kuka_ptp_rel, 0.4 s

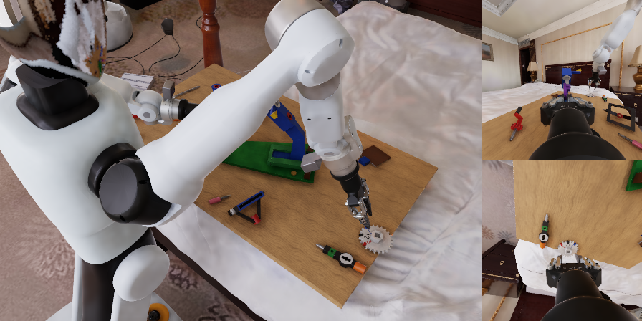R joints -107 -68 33 103 32 -19 -33, 489 -423 177, 22 -45 -87, 90 43 0, 43. L joints 14 -24 51 -105 -62 -24 12, 499 50 251, 54 -84 -1, -84 -54 0, 8. Camera -198 -616 1003, 52 49 -70, 69 -72 0

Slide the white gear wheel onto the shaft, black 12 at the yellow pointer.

R: GRIP(44.0)
L: PTP_REL {A1 -0.83, A2 -0.72, A3 -0.61, A4 -0.57, A5 -0.32, A6 1.72, A7 -0.64}
L: GRIP(0.0)
